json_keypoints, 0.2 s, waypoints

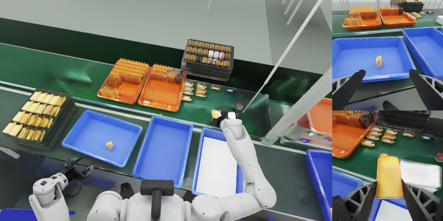R 567 -346 269, 71 9 -70, 13 -99 0, 40. L 257 398 255, 75 -34 -56, -39 -92 3, 82. Camera -94 -21 1285, 57 0 -82, 3 -100 3
{"right": {"points": [482.5, -357.3, 353.1, 563.2, -316.5, 268.7, 571.2, -375.9, 268.9]}, "left": {"points": [166.8, 438.3, 322.4, 237.6, 350.8, 256.4, 277.1, 445.1, 253.1]}}

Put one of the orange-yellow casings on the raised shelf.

{"right": {"points": [483.8, -358.0, 351.2, 566.1, -331.5, 266.5, 570.3, -362.9, 266.6]}}
